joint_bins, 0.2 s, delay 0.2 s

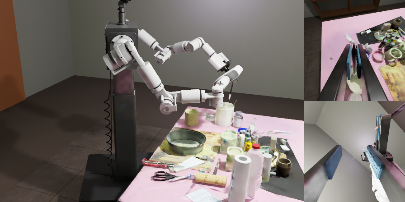R joints -59 92 98 -63 89 64 51, 657 -90 384, 53 84 10, -61 47 -64, 44. L joints -141 -110 139 -61 -13 58 -19, 678 -27 313, 61 -49 -62, -63 -78 -1, 7. Torso joints 154. Base. Camera 40 -2029 905, 6 94 -34, 100 -6 0

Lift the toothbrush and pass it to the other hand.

129 94 115 119 116 147 95 119 128 128 128 128 128 128 128 0 128 128 128 128
